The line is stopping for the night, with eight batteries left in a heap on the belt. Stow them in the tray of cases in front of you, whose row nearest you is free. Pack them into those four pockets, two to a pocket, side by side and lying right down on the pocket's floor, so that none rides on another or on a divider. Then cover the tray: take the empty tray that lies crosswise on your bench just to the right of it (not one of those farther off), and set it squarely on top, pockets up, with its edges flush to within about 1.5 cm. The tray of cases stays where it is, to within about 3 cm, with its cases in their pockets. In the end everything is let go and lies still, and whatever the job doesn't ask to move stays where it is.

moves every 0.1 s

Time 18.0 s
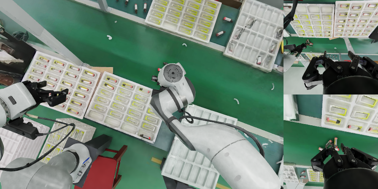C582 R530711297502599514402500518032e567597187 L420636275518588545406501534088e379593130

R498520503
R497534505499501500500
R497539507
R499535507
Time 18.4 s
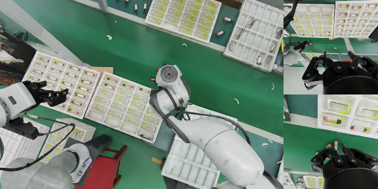C582 R529725298503599513402500519032e566604192 L420636275518588545406501534088e379593130

R500528506
R501518504
R500513503
R500506502
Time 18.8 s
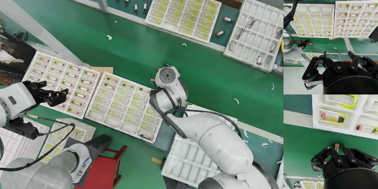C582 R529732299503599513402500519032e566609195 L420636275518588545406501534088e379593130

R500502502
R500500501500500500468
R500500500499500500468
R500501500499500500471
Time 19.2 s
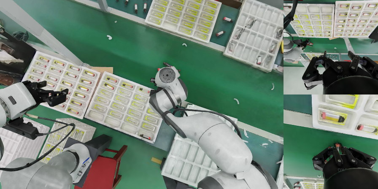C582 R529733299503599513402500519017e565610195 L420636275518588545406501534088e379593130

R500500501500500500481
R499500500500500501486
R500500500500500501486
R500500500500500500486
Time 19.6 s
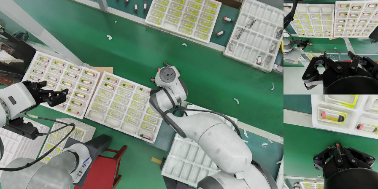C582 R529733300502599513402500519014e565610195 L420636275518588545406501534088e379593130

hold
hold
hold
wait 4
R500488498
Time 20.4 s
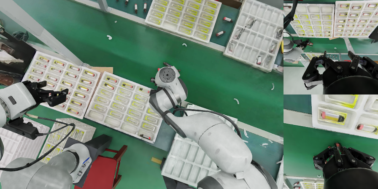C582 R529732300503599513402500519014e566609195 L420636275518588545406501534088e379593130

R499476496
R496459482499494500490
R494451468497489500490
R491463448496480499490
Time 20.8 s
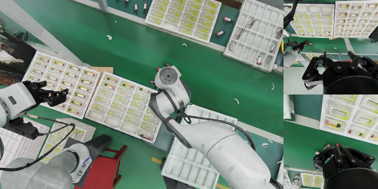C582 R527716291503599511400502506014e567598187 L420636275518588545406501534088e379593130

R488478437495472498490
R485496433494468498490
R488498440495467498490
R490499443495467498490
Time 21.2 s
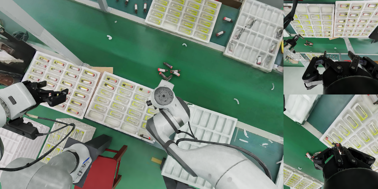C582 R521713266503600504409505460014e569585175 L420636275518588545406501534088e379593130

R489500442495467498490
R489499441494467498490
R488499442494467498490
R488501437494469498490
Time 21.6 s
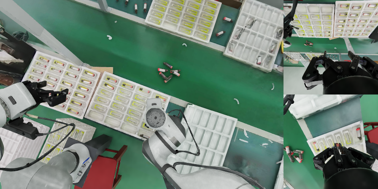C582 R517713245506600499435503424014e569578167 L420636275518588545406501534088e379593130

R487504434495471498490e485482466
R488511442497479499490e485487474
R490517452498486500490
R495523473499494501490
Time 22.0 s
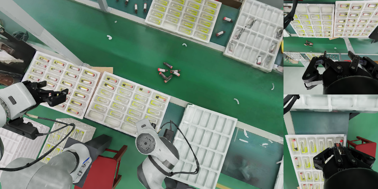C582 R512719219510599495464499407014e563573157 L420636275518588545406501534088e379593130

R498523489
R499514499
R499505500
R499497502
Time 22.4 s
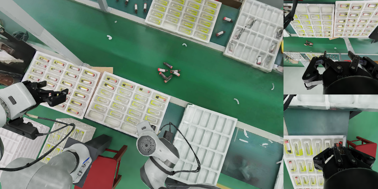C582 R512724217509599496464499407014e564575161 L420636275518588545406501534088e379593130

R499498500
hold
hold
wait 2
R499506500
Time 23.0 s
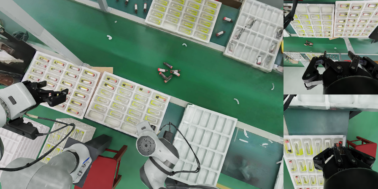C582 R511723217509599496464499407014e564575161 L420636275518588545406501534088e379593130

R499512500
R499511501
R499506502
R500500502500499500516
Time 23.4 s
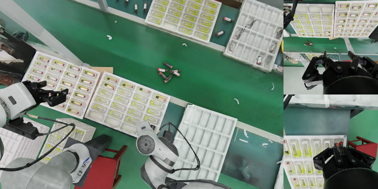C582 R511726217509599495464499407014e564576163 L420636275518588545406501534088e379593130

R499501501500499500516
R500500501500500500516
R500500501500500500508
R500487501
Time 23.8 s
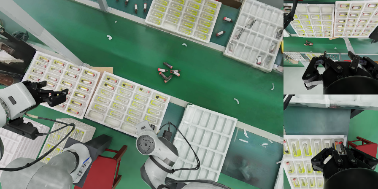C582 R511726217509599495465499406030e564576162 L420636275518588545406501534088e379593130

R500473502
R506462522501502500500
R511463539501504500500
R515478558500506502500
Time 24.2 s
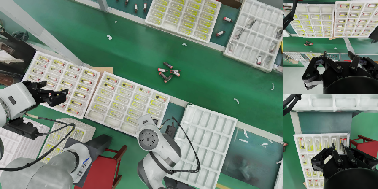C582 R514712229509600497461501408030e565573157 L420636275518588545406501534088e379593130

R516490564499507502500
R514501566500508502500
R515502567501509502500
R514501566501510502500
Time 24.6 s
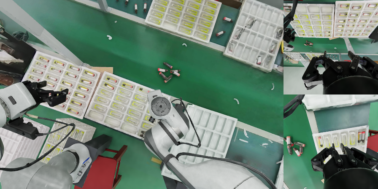C582 R521711256505600497449500414030e571582172 L420636275518588545406501534088e379593130

R515501566501510501500
R514502567501510501500
R513502567501509502500
R515502567500508502500
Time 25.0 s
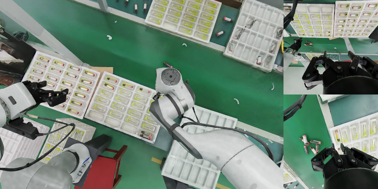C582 R526711280502600498438500422030e573593184 L420636275518588545406501534088e379593130

R516502567500508501500e490543533
R512502560500506500500e486544529
R508501553500504501500
R508500538
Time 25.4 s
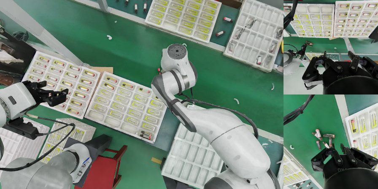C582 R533712306500600499431499428030e569611196 L420636275518588545406501534088e379593130

R509500530
R501500513
R497499504
hold
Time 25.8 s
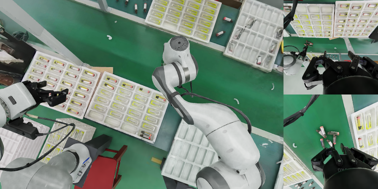C582 R534712311500600498431499428030e567619199 L420636275518588545406501534088e379593130

hold
hold
hold
hold
